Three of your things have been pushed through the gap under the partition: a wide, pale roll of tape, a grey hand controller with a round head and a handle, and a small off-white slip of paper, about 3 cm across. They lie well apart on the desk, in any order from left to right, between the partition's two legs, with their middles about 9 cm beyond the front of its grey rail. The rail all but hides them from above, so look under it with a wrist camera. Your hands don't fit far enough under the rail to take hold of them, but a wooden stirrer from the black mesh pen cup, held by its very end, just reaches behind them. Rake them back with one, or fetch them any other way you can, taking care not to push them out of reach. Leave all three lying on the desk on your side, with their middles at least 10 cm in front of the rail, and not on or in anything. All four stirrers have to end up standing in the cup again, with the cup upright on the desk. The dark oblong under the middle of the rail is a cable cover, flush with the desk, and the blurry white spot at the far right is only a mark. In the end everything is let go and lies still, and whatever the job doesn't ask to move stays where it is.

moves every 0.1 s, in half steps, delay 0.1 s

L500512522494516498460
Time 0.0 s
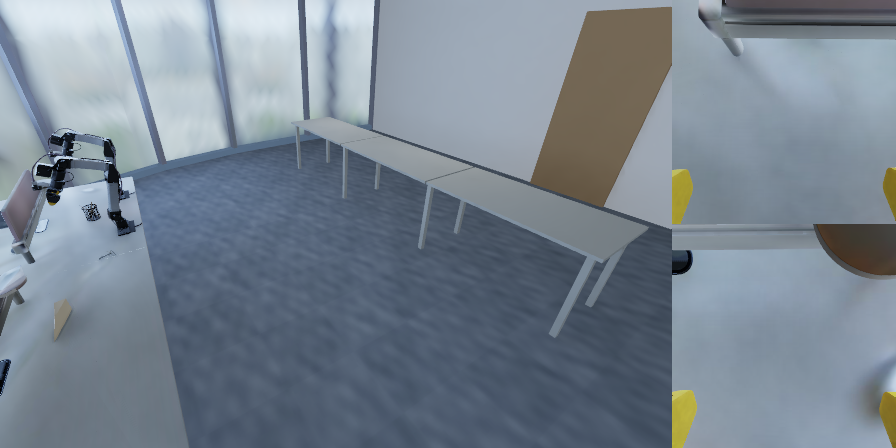C531 R000713814462589474445501583094 L084712665459587473444499583094

L501526542487530498460
L502524554479542498461
L507510558473544501479
L505506557470546501490
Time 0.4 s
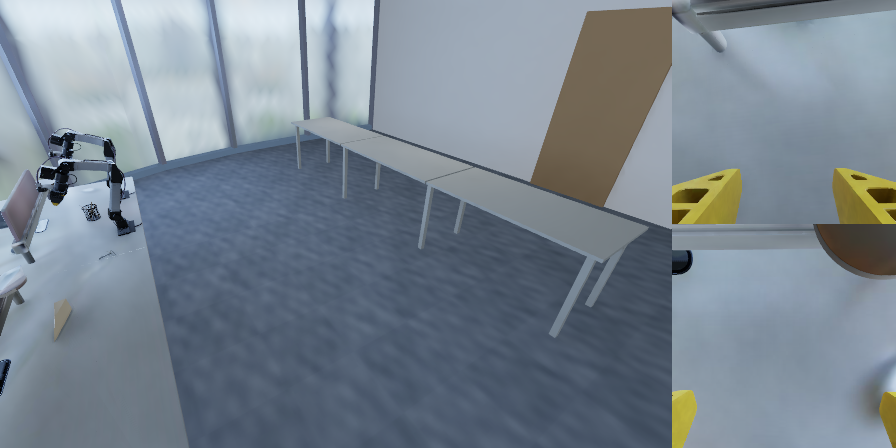C531 R000713814462589474445501583094 L084718671457587476456503590040

L505510554471546500500
L505512554471548500500
L503512553473548501500
L503512553473548501500
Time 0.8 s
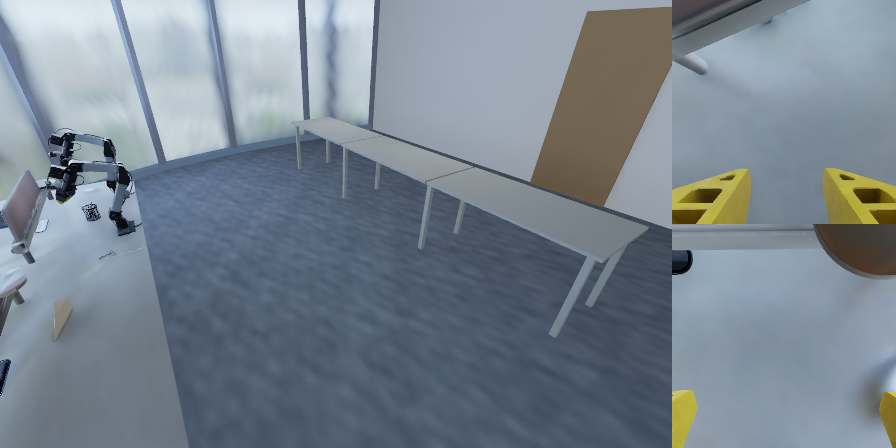C531 R000713814462589474445501583094 L085721680451584476479515597035

L503512553473546501500
L503512553473546501500
L501512552473546501500
L502512550473544501500
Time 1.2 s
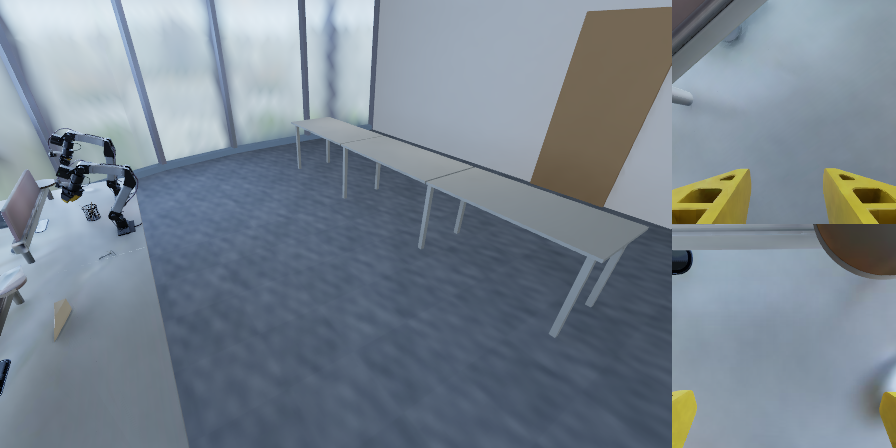C531 R000713814462589474445501583094 L085725690446582480505527596035

L502514550473544501500
L503514548473542501500
L502514547472542503500
L502514547473542504500
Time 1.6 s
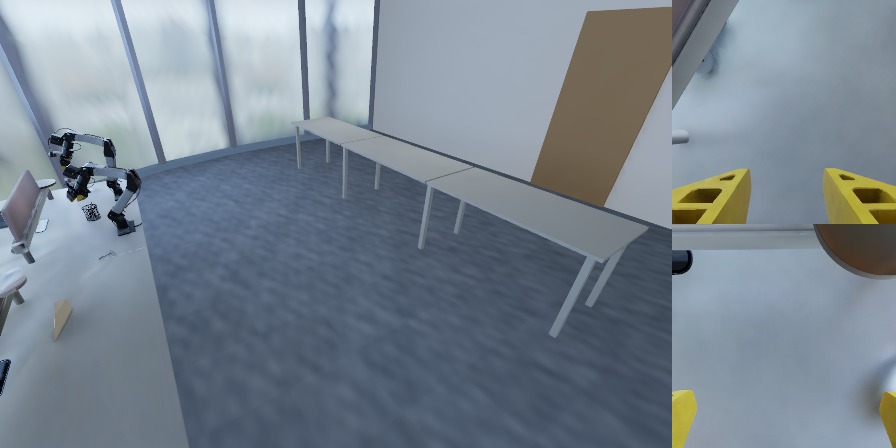C531 R000713814462589474445501583094 L086729700442580486530537588035

L503514546473540504500
L501514544474540502500
L501512544473540504500
L501512544475540505500
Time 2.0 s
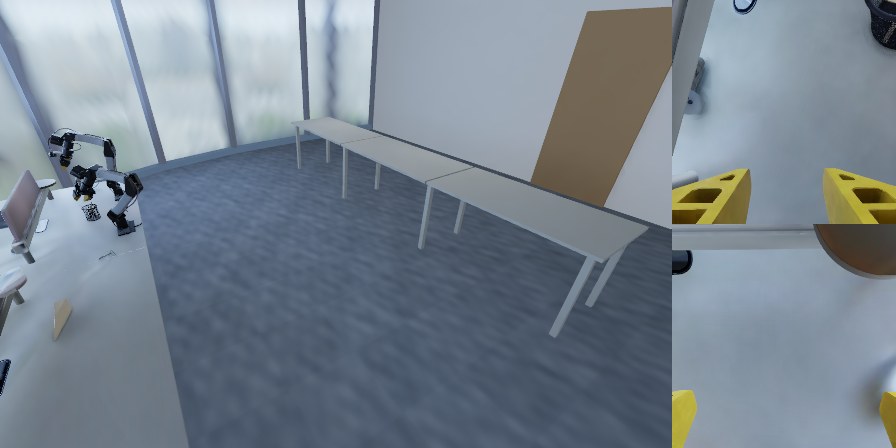C531 R000713814462589474445501583094 L087732710439579492552547572035

L501512544475540505500
L499514545475538505500
L497516547474538502500
L499518545474538502500
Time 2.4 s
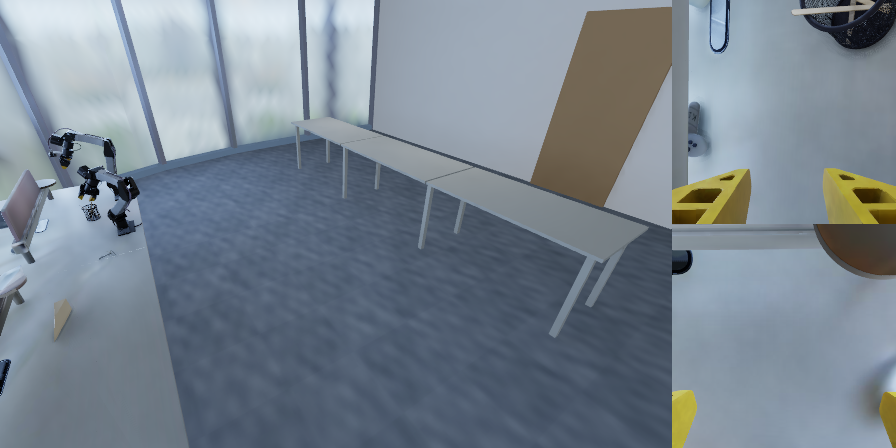C531 R000713814462589474445501583094 L087736719438578498568554550035

L496518545474538502500
L496520545474540502500
L496518548474540502500
L498518549476540503500
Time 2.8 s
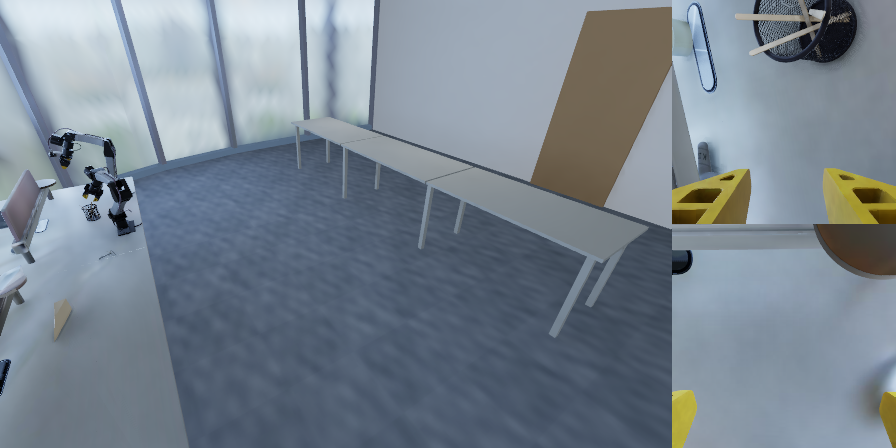C531 R000713814462589474445501583094 L088739727439579503576558528035

L498518549476542503500
L498522549476542503500
L498526549477542501500
L496520534482530502500
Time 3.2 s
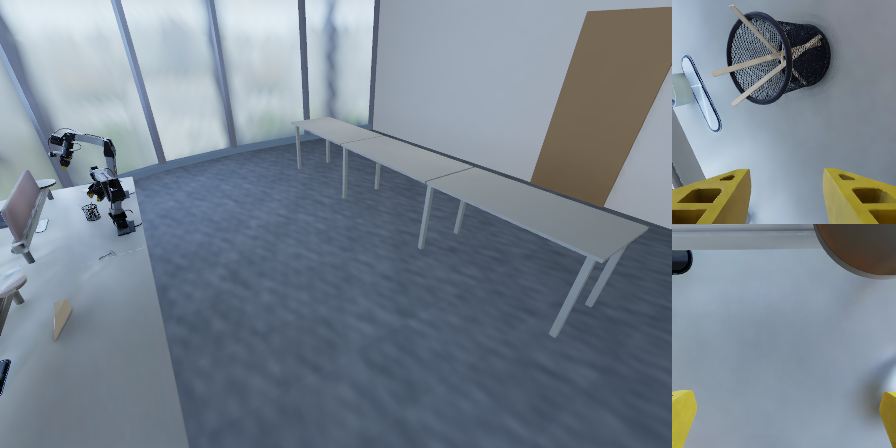C531 R000713814462589474445501583094 L088744737441580508580560499035

L494518527489524502500
L490518525493520503500
L493516522496516502500
L493518517499512502500
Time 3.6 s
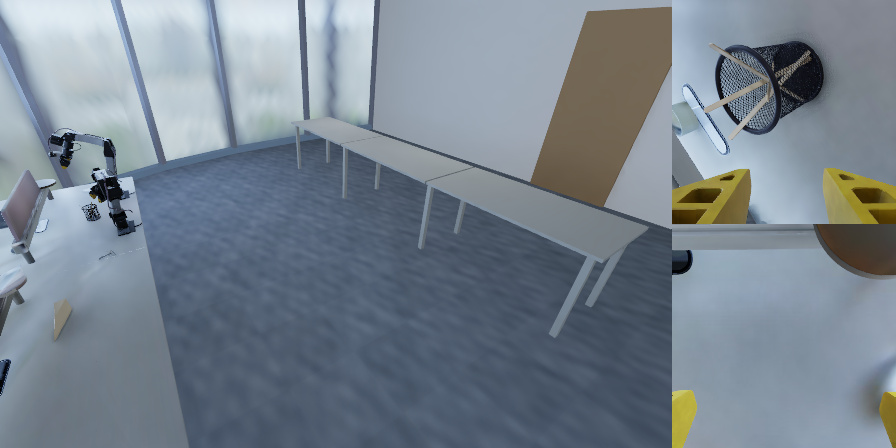C531 R000713814462589474445501583094 L087748741442581510579559485035

L491516513502506501500
L492516509
L493516507
L491514506
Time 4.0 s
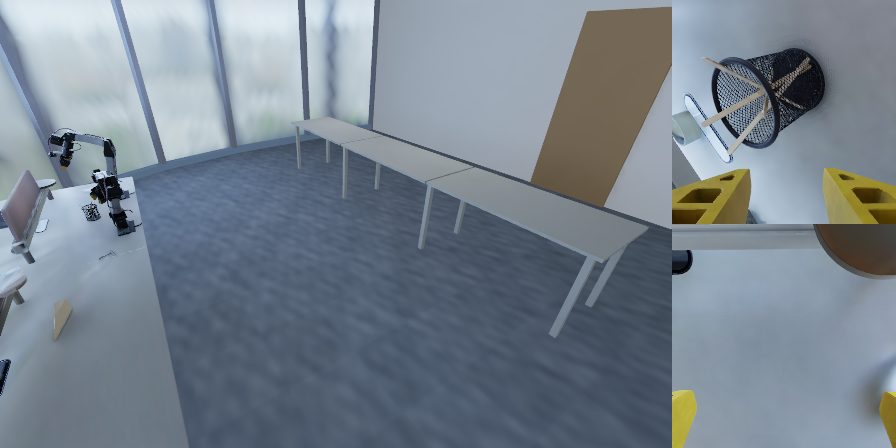C531 R000713814462589474445501583094 L085751742441580511578560482035

L489514505
L489512502
L493508503
L496504502
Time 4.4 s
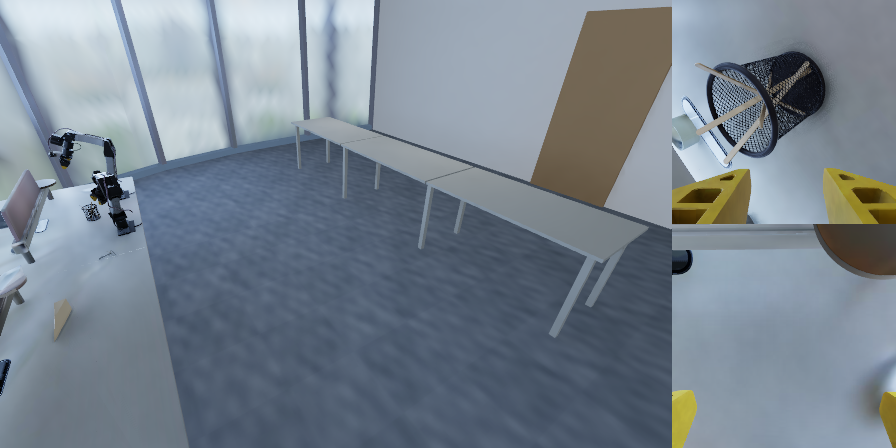C531 R000713814462589474445501583094 L084753743442580511578559481035

hold
hold
hold
hold
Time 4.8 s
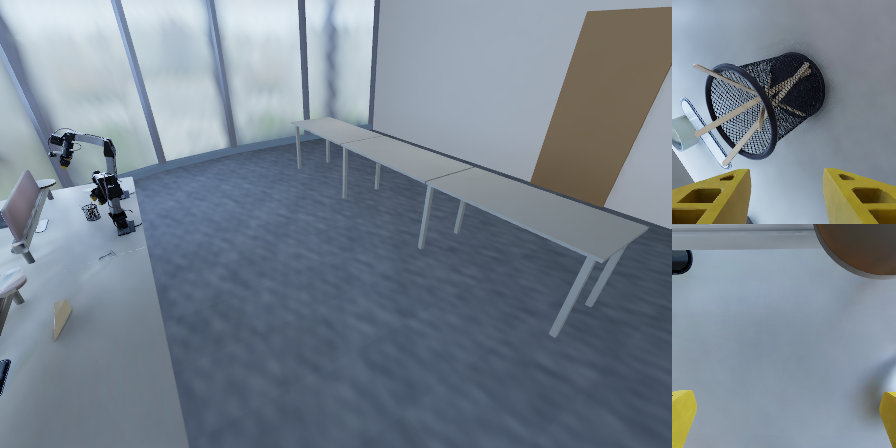C531 R000713814462589474445501583094 L084754743442580511578559481035

hold
hold
hold
L484506509501500503500
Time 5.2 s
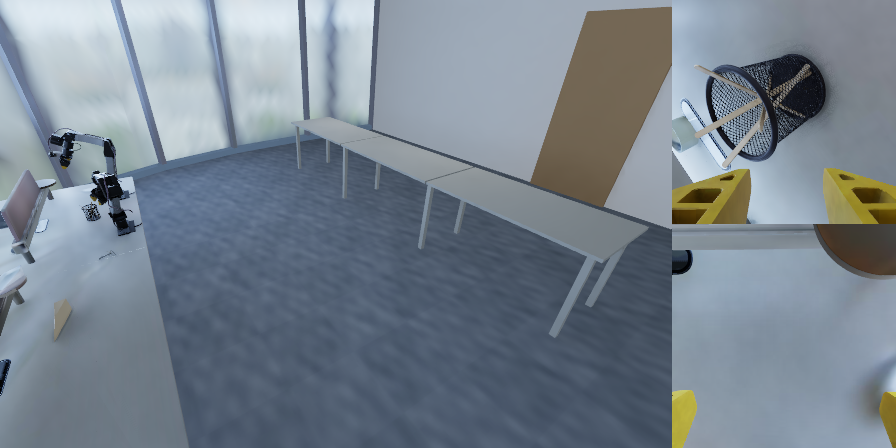C531 R000713814462589474445501583094 L084754743442580512578559482035

L470510516502498504500
L474514514
L479516510
L480514511
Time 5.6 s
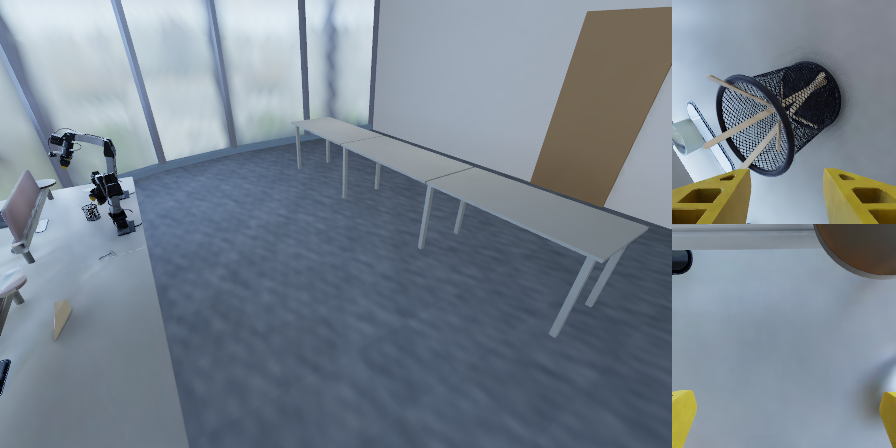C531 R000713814462589474445501583094 L079755746440579513577561483035

L486510507
L489512505
L489512502
L489516502
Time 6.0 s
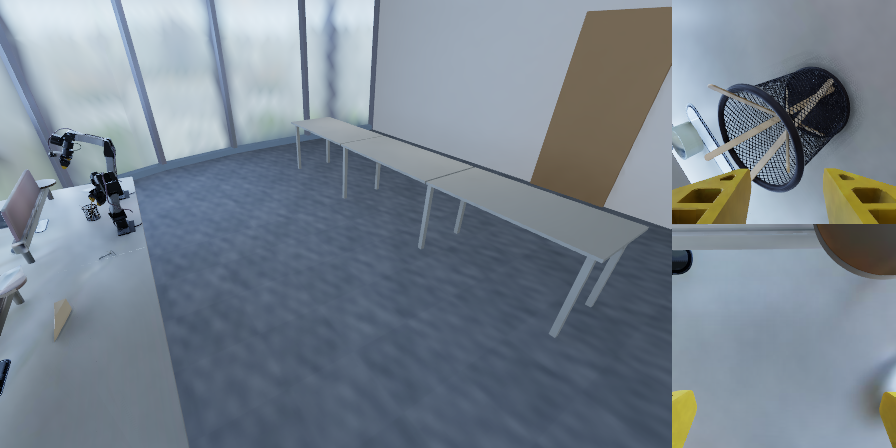C531 R000713814462589474445501583094 L076757747440579513577561484035

L494514501
L494514501
L492512502
L492512502
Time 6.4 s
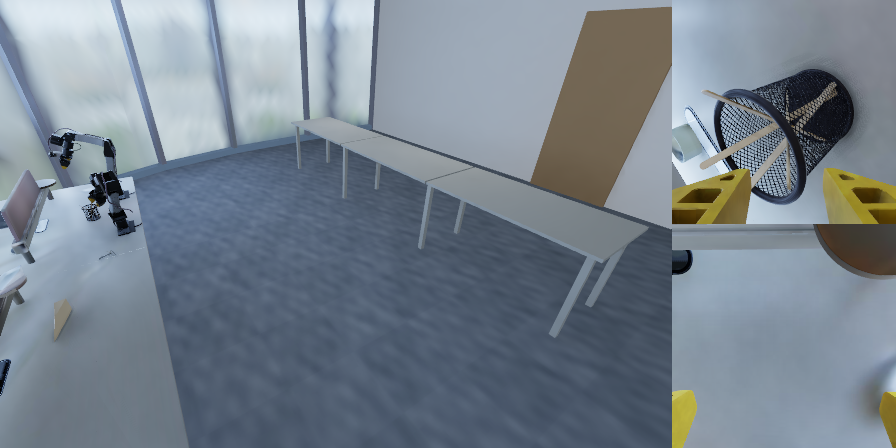C531 R000713814462589474445501583094 L075759747440579513577561484035

L494508501
L499506502
hold
hold
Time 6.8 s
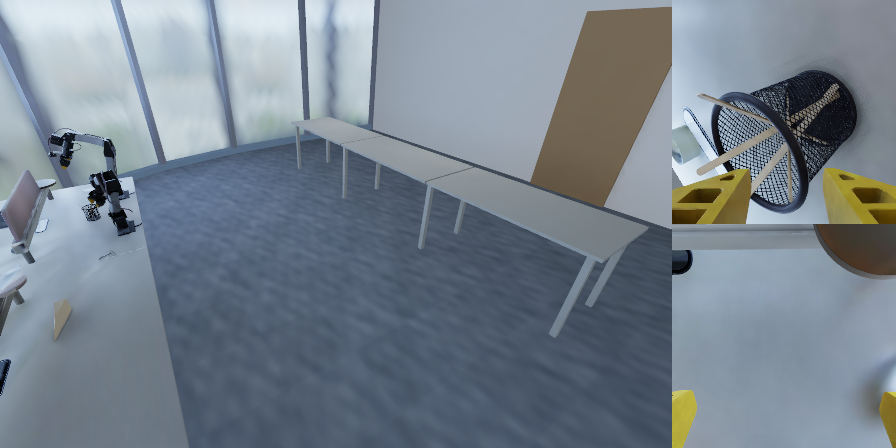C531 R000713814462589474445501583094 L074760748440579512577561483035

hold
hold
L496492502497500501466
L494482505498500503466
L494480505498500503490
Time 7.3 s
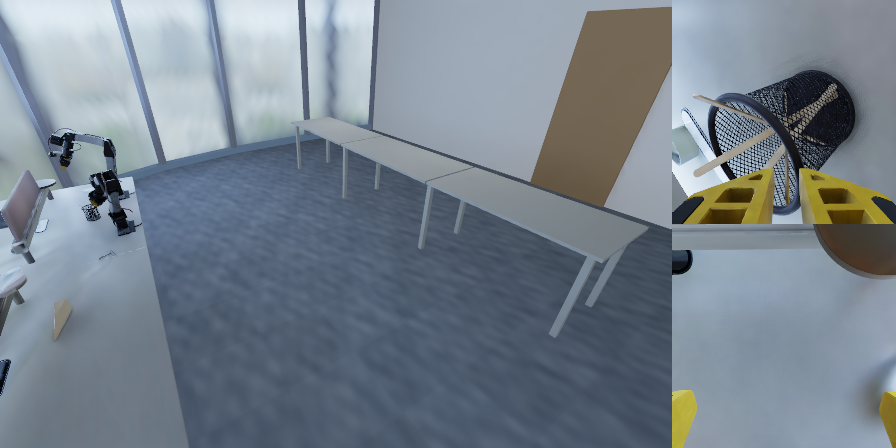C531 R000713814462589474445501583094 L074761748441580512578560483006

L493480507
L493480507
L494480505
L498450506502500508500
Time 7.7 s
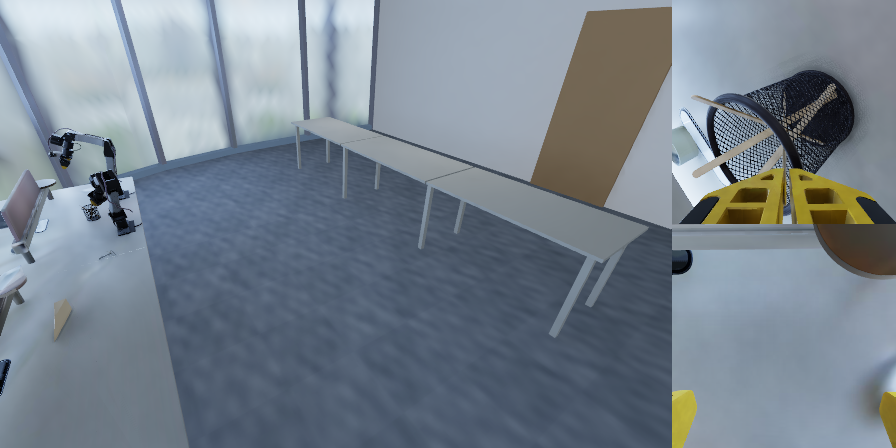C531 R000713814462589474445501583094 L074761748441580512578560483001

L505420506503500509500
L511400505505500513500
L510388507509500516500
L518384502510498514500
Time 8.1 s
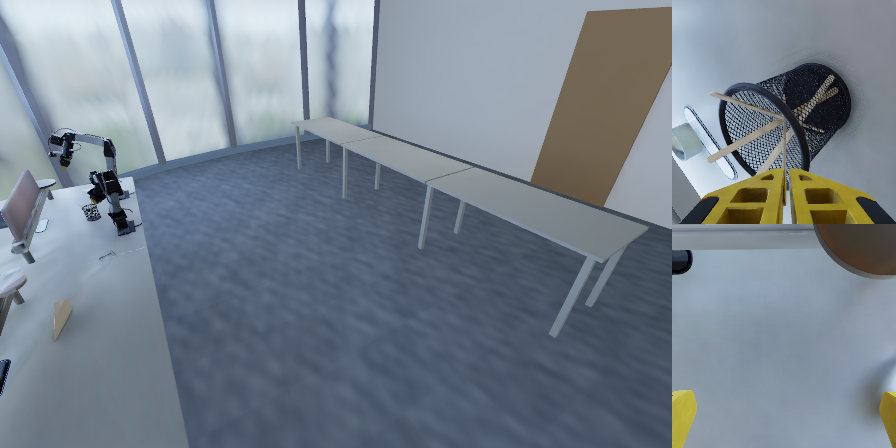C531 R000713814462589474445501583094 L076754747442581511578559480001

L523382499509496511500
L528372497509496511500
L529364496511496512500
L526372494510494514500
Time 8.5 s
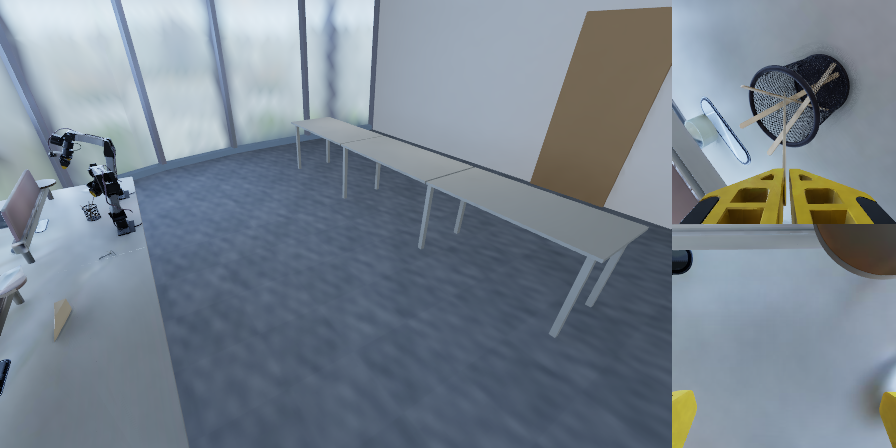C531 R000713814462589474445501583094 L082740746442581511578559479001

L522382489510490514500
L511430462504478515500
L498472438499466516500
L497494437495468514500
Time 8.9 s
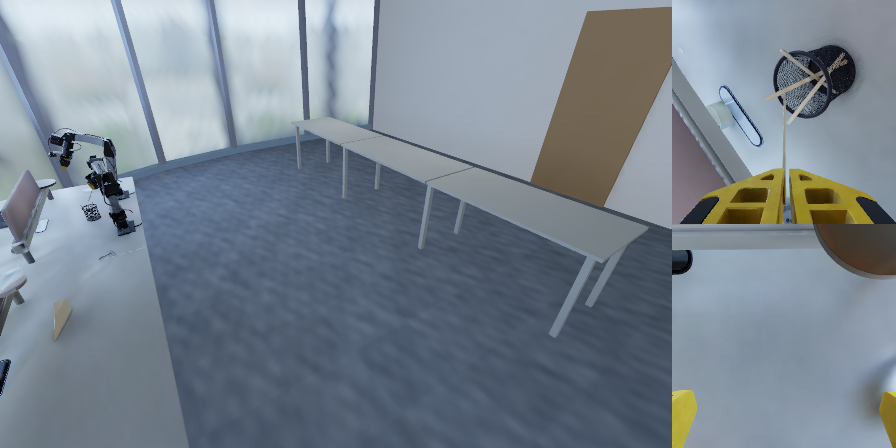C531 R000713814462589474445501583094 L085727743439579510577562483001

L493500439497470515500
L488498443499470516500
L485496444499468519500
L484494446501468520500
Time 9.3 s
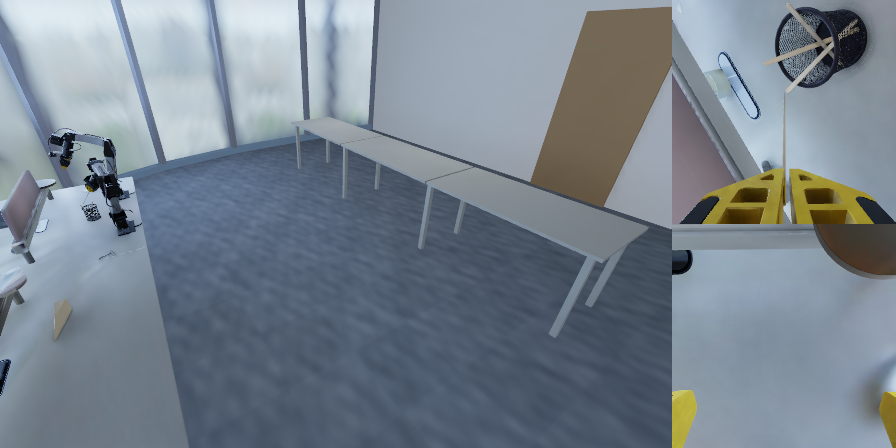C531 R000713814462589474445501583094 L084728736434575500575565491001

L481502429500464522500
L478508415497460522500
L483506426495466518500
L482512430494472515500
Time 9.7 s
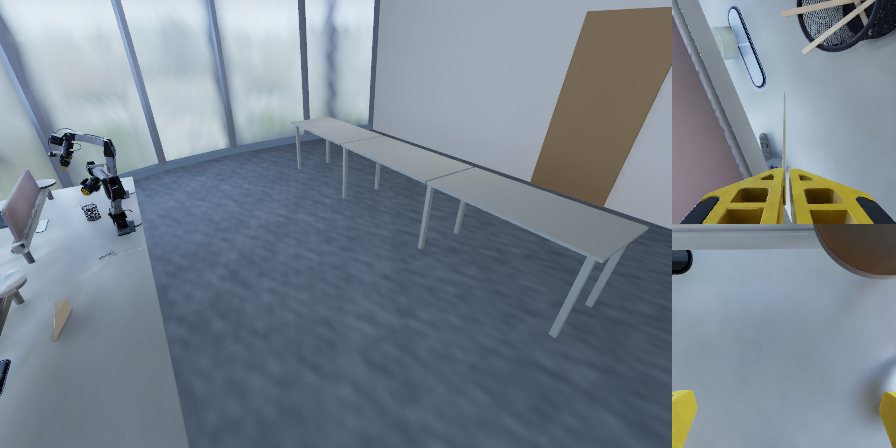C531 R000713814462589474445501583094 L081731726429569488569572505001

L477520427497476515500
L485520437496482509500
L487524441494486505500
L481526439494486508500
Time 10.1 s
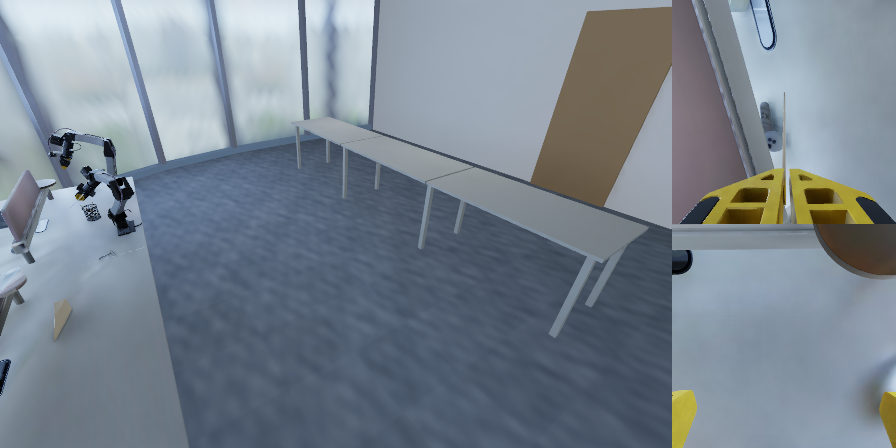C531 R000713814462589474445501583094 L076735715426564477562577515001

L478532429494482508500
L480536430494484505500
L480540433495486504500
L479542435495486504500
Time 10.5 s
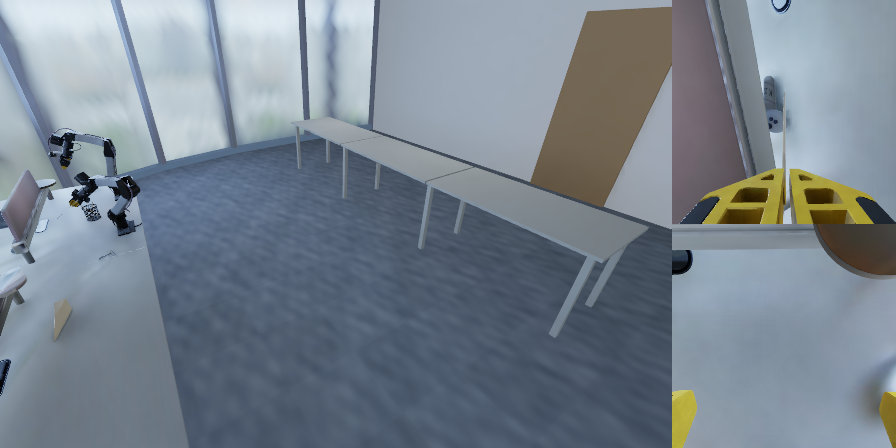C531 R000713814462589474445501583094 L071740703426558466554581522001

L485530458496492499500
L485530458494492501500
L477534448496488507500
L479542435496482507500
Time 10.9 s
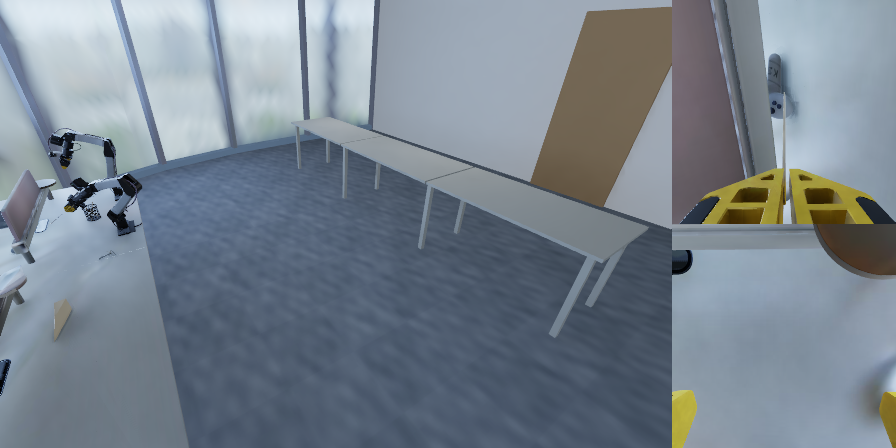C531 R000713814462589474445501583094 L067745693426553458547585525001

L477554441493486507500
L473560448491490513500
L485550465493494507500
L487552477489498505500
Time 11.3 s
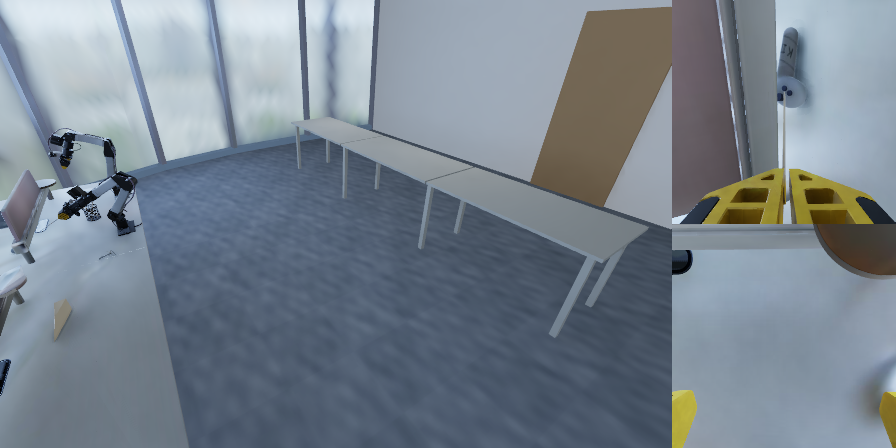C531 R000713814462589474445501583094 L062753683426545449537589526001

L479544481487500513500
L486538485490500508500
L491544484491500499500
L482526483491500506500
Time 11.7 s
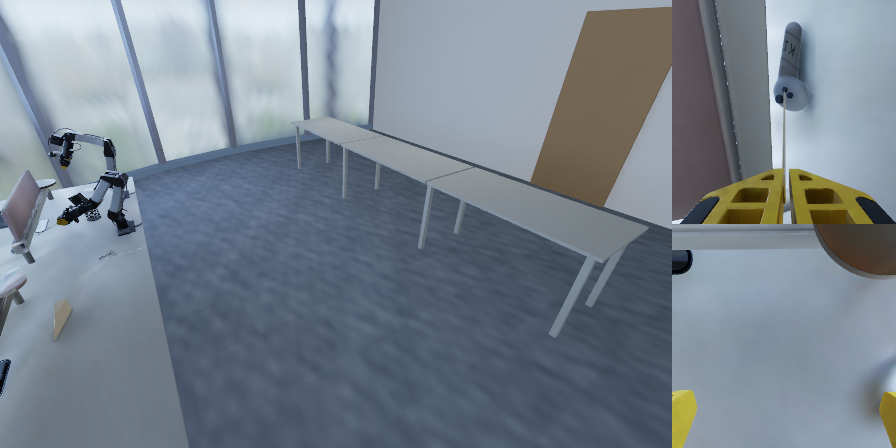C531 R000713814462589474445501583094 L058759680423536447530593521001

L480526484491500506500
L489528488494500501500
L492522490494500501500
L490512490
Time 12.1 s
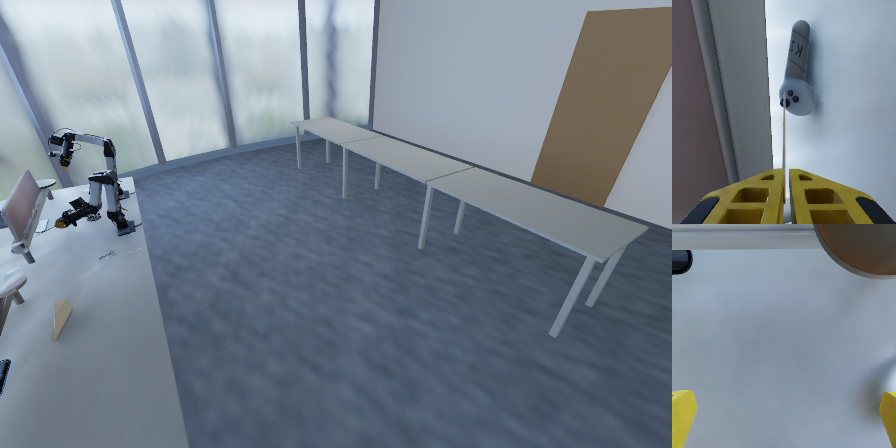C531 R000713814462589474445501583094 L055763677421528445523596516001

L490514490496502502500
L488510489495500504500
L487512491495500504500
L488516492
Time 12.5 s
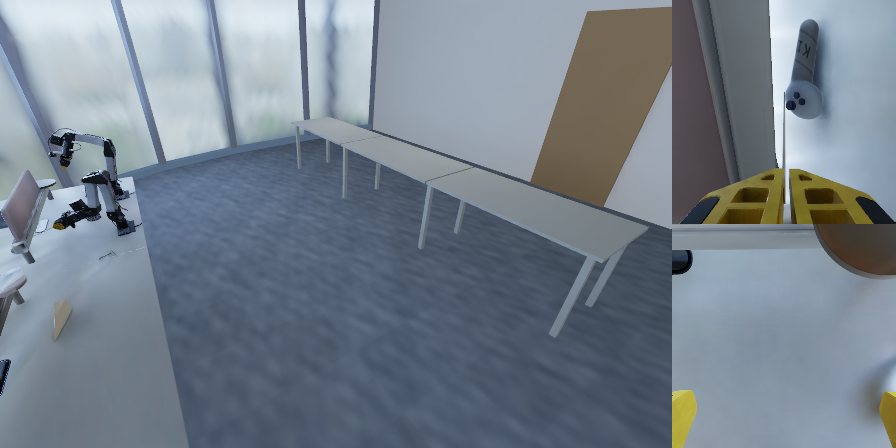C531 R000713814462589474445501583094 L053764676420524444520597513001

L493510493
L496502495
L495494497
L495494497
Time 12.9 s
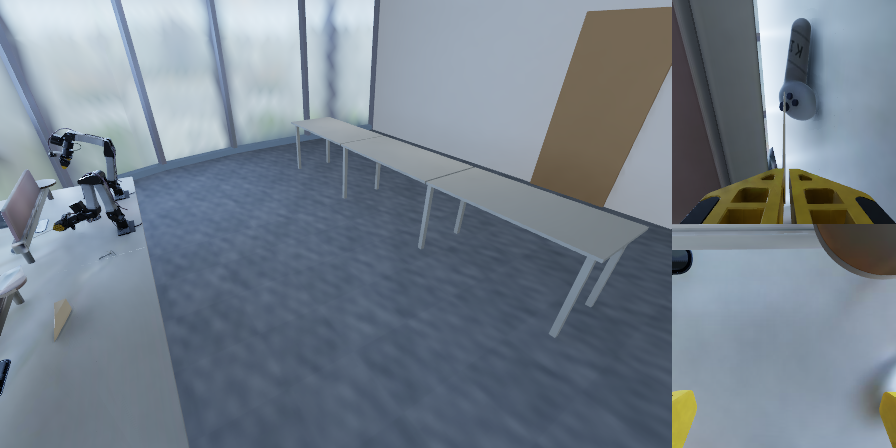C531 R000713814462589474445501583094 L052766675421524444521597512001

L495494497
L495494497
L495494497
L495494497
L495494497
L495494497
L494494498
L494494498
L494494498
L494494498
L494494498
L494494498
L494494498
L494494498
L494494498
L494494498
L494494498
L496496499
hold
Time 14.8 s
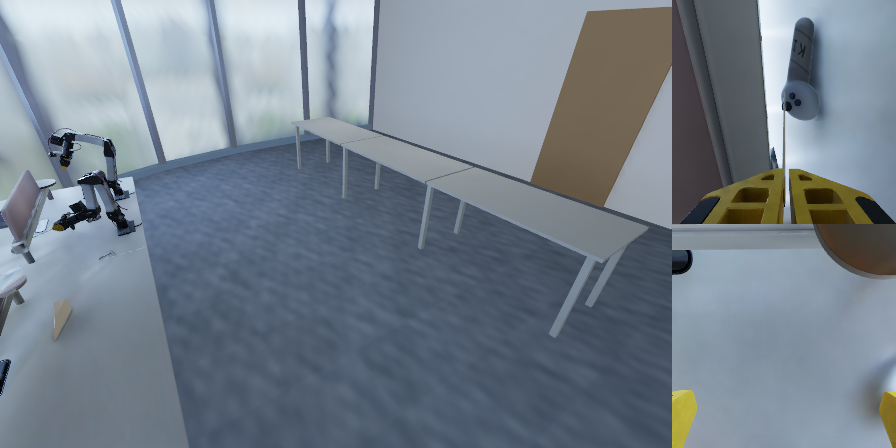C531 R000713814462589474445501583094 L052766675420523444520597512001

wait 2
L478492483497502508500
L456484465495504514500
L450494456496504509500
L458506459497506505500
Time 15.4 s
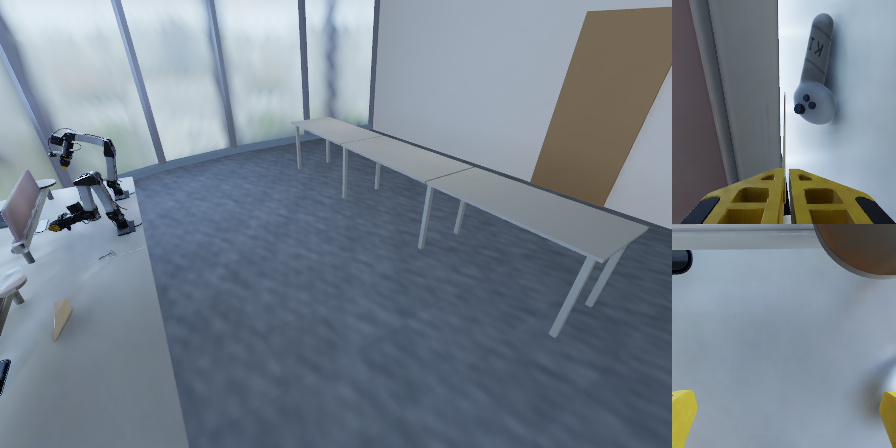C531 R000713814462589474445501583094 L048764670420519443515598511001

L463504463495508504500
L463504463495508504500
L464504468495508504500
L465504474497508505500
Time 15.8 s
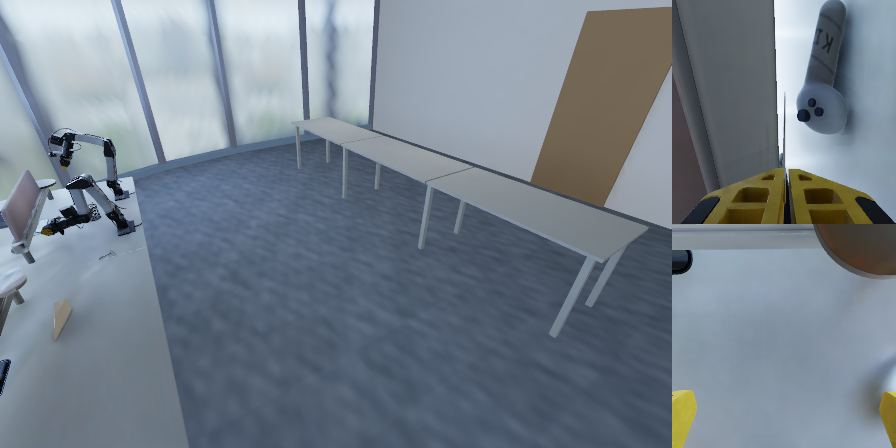C531 R000713814462589474445501583094 L042767663419517444514599510001

L467502480496506507500
L468502483496504507500
L470502484494504505500
L472502484495502504500
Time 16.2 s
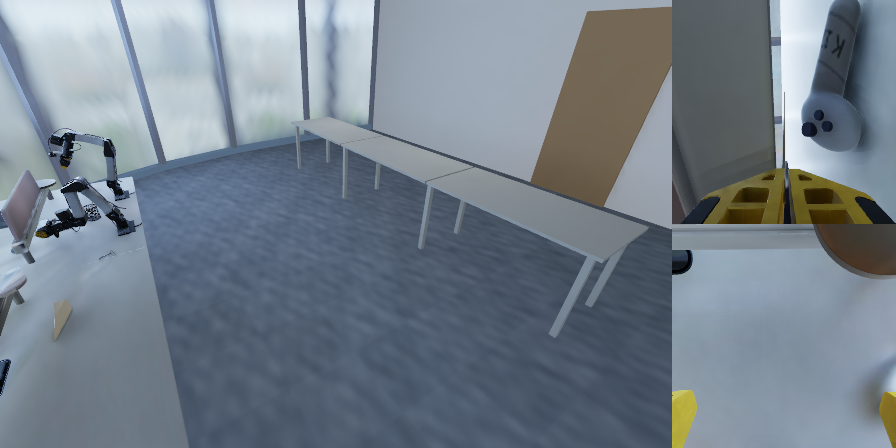C531 R000713814462589474445501583094 L037768659417514446511599508001

L481498489498502499500
L481494489503502495500
L482492490510502485500
L500500500500500500500
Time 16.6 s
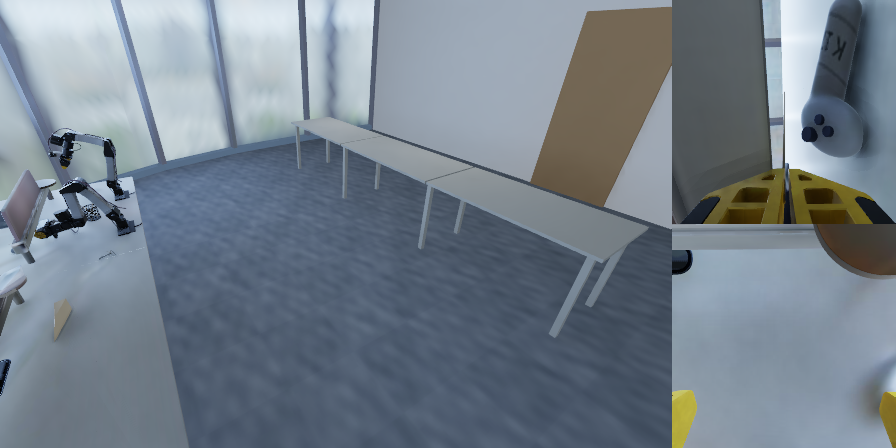C531 R000713814462589474445501583094 L035770658417517446515599509001

L500500500500500500500
L502508501
L498506499502500494500
hold
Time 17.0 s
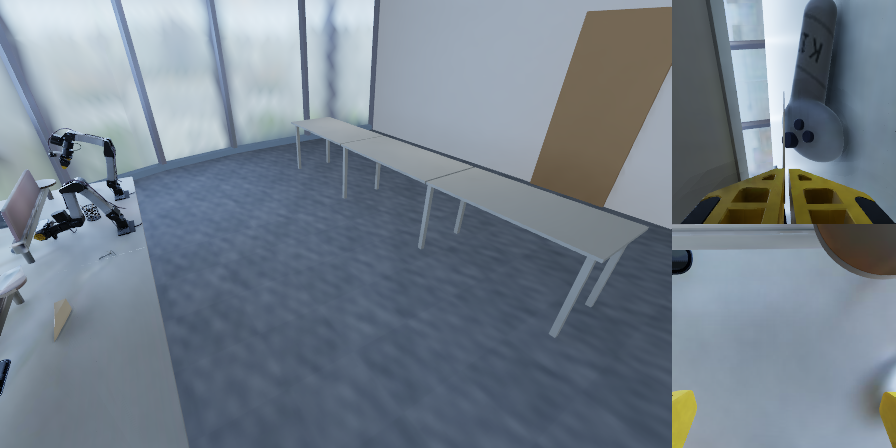C531 R000713814462589474445501583094 L034772658418520447518598510001

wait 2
L504494501503500495500
L506492502507498493500
L506484502507498493500
L503480499507498493500
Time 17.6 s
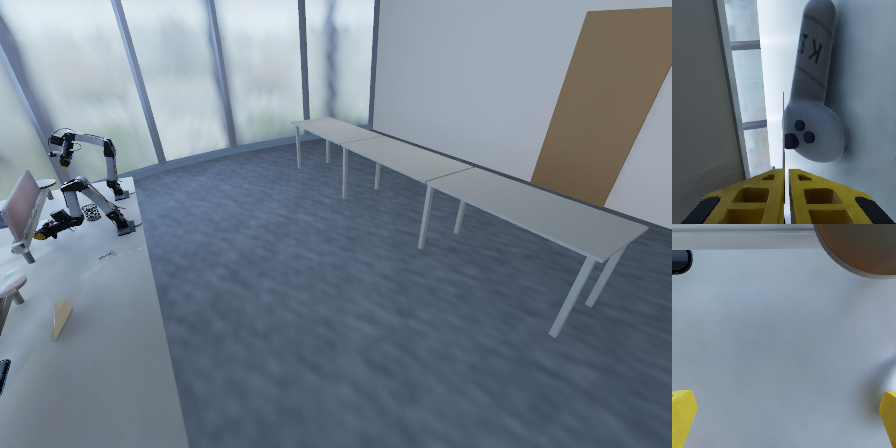C531 R000713814462589474445501583094 L034771658418524447521597511001

L501476498510498492500
L501474498510498492500
L501472498510498492500
L503470499509498494500
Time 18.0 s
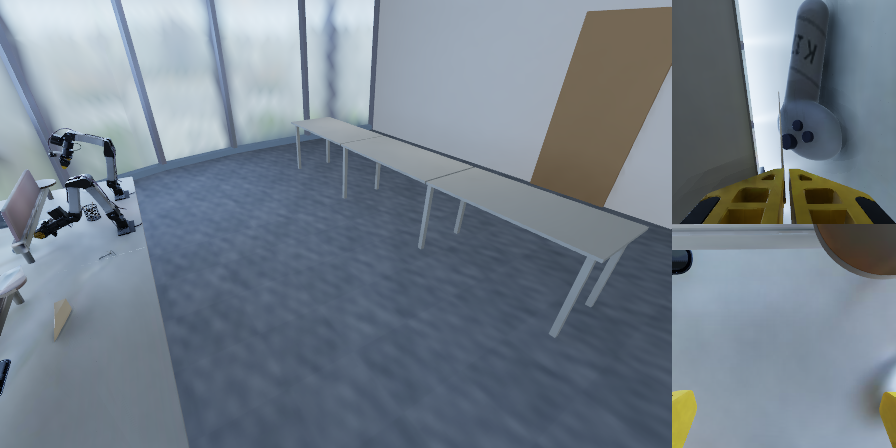C531 R000713814462589474445501583094 L035770658421534449530594516001

L503466499510498492500
L504464501510498492500
L507460500511498491500
L509456501511498491500
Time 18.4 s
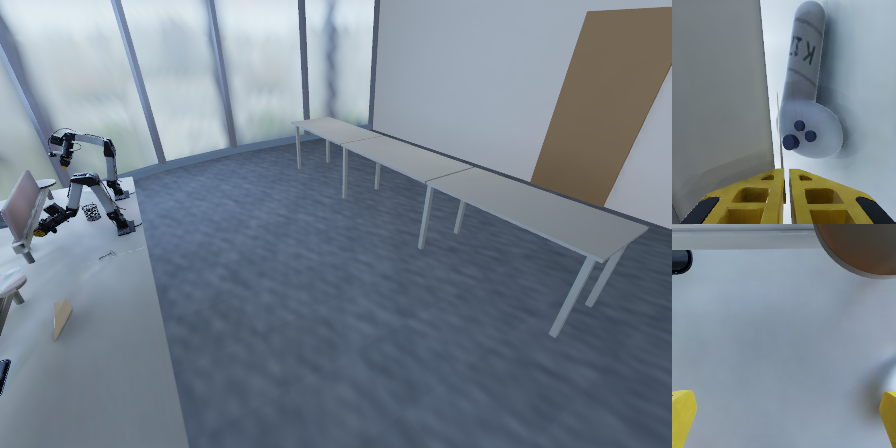C531 R000713814462589474445501583094 L036768659425545451539589522001

L513448502514498490500
L515440503514496490499
L526438508513496492499
L531436511509496494499
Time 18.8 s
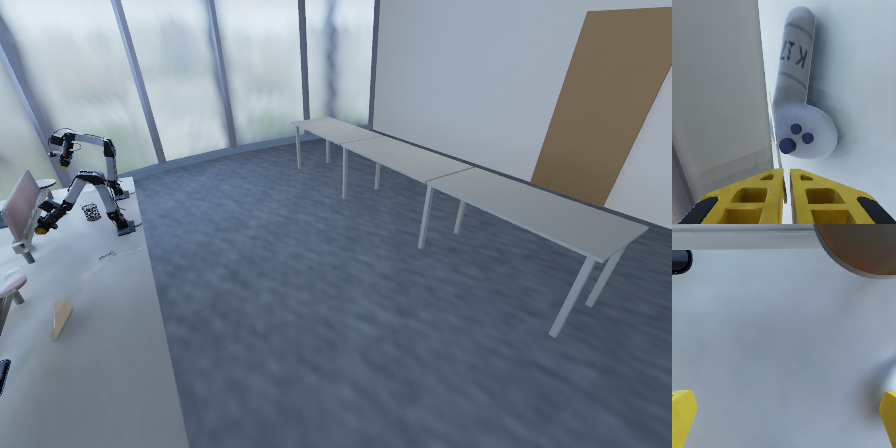C531 R000713814462589474445501583094 L040765661432560457552580530002

L538440516509496494499
L540452520510496492500
L527462514507496497500
L521466512506498499500
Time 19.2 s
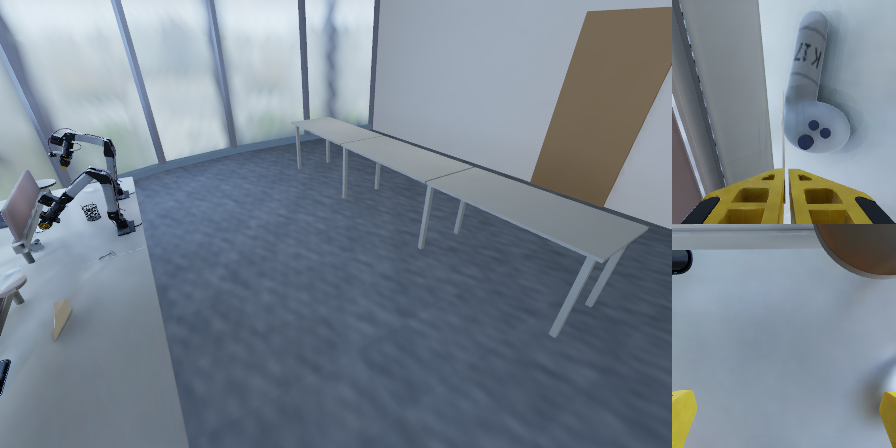C531 R000713814462589474445501583094 L048759664439568460559573535001

L521470512507498497500
L523470513507498497500
L519474511506498499500
L510478507
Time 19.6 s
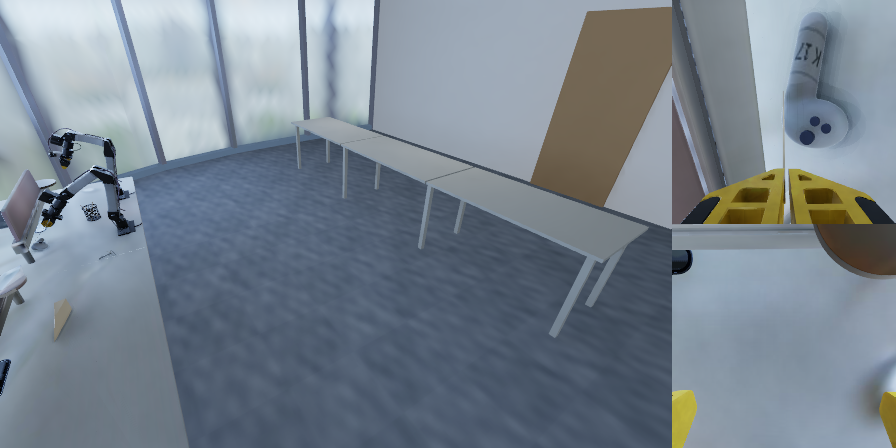C531 R000713814462589474445501583094 L052756666443573462563568537001

L502482501504498505500
L498484499503498507500
L502490501502498504500
L502496504
